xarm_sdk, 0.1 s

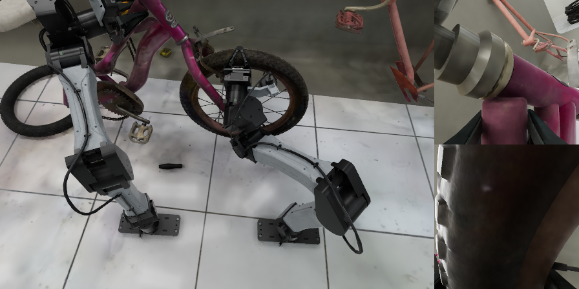R 353 -39 426, 95 -5 32, 31 -11 -94, 57. L 379 205 543, 51 -86 3, -73 -45 -51, 33. Camera -188 -11 918, 49 3 -87, 6 -100 0
right.set_servo_cartesian([353.3, -39.1, 426.4, -71.3, -5.1, -94.8])
right.set_gripper_position(495)
left.set_servo_cartesian([378.7, 204.6, 543.2, -86.1, -59.3, -152.8])
left.set_gripper_position(284)

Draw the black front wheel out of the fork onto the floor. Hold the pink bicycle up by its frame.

right.set_servo_cartesian([353.2, -42.9, 417.3, -71.6, -5.6, -96.6])
right.set_gripper_position(137)
left.set_servo_cartesian([382.7, 207.0, 559.5, -82.5, -54.3, -149.8])
left.set_gripper_position(3)
